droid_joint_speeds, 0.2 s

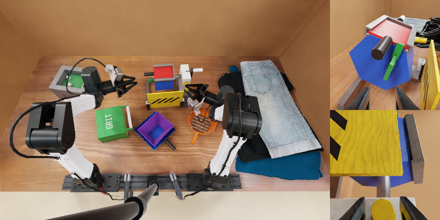R joints -10 120 44 74 -72 -91, 416 -163 140, 48 88 0, 0 0 100, 33. L joints -2 106 55 29 65 19, 427 97 184, 39 -91 -14, -92 -40 2, 25. Camera -48 -50 805, 46 0 -89, 0 -100 0

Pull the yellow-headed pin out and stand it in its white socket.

[0.00, 0.00, 0.00, -0.01, 0.01, 0.00, 0.64, 0.00, 0.00, 0.00, 0.00, 0.00, 0.00, 0.72]
